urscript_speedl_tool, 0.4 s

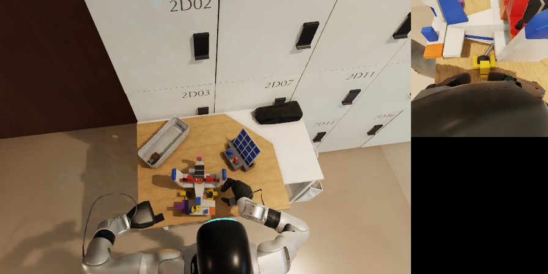R 66 1050 299, -76 65 2, 3 0 100, 22, tips -29 69 130, -28 97 125, -56 43 54. L -213 1026 195, 0 99 15, 98 -3 20, 34, tips 7 63 131, 4 102 133, 43 42 58. Camera 1115, 0 88 47, 100 0 0

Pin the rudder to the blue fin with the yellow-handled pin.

speedl(in_tool([0.000, 0.000, 0.000, 0.00, 0.00, 0.00]), a=5) # right
rq_move(181) # right
set_thumb([0.000, 0.000, 0.000]) # right
set_index([0.000, 0.000, 0.000]) # right
set_middle([0.000, 0.000, 0.000]) # right
speedl(in_tool([-0.004, -0.009, 0.013, 0.03, 0.06, 0.14]), a=5) # left
rq_move(147) # left
set_thumb([0.000, 0.000, 0.000]) # left
set_index([0.000, 0.000, 0.000]) # left
set_middle([0.000, 0.000, 0.000]) # left
